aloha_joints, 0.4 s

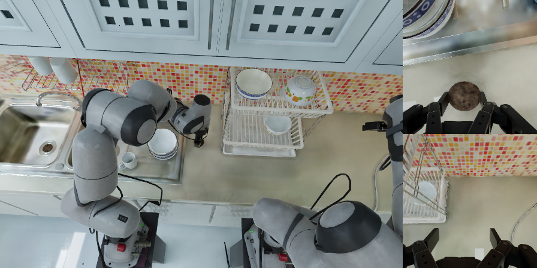R joints -16 -32 -34 -137 5 129 -51, 348 -655 394, 48 -1 -88, -1 -100 0, 88. L joints -16 27 -15 -126 16 150 -125, 461 13 23, 0 2 -100, 98 -17 0, 59. Camera -156 -5 1109, 52 1 -85, 5 -100 2
[-0.288, 0.468, -0.267, -2.203, 0.274, 2.625, -2.177, 0.67, -0.271, -0.558, -0.594, -2.386, 0.079, 2.252, -0.882, 0.99]

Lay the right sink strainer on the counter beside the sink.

[-0.289, 0.497, -0.265, -2.181, 0.250, 2.648, -2.146, 0.52, -0.271, -0.558, -0.594, -2.386, 0.079, 2.252, -0.882, 1.00]
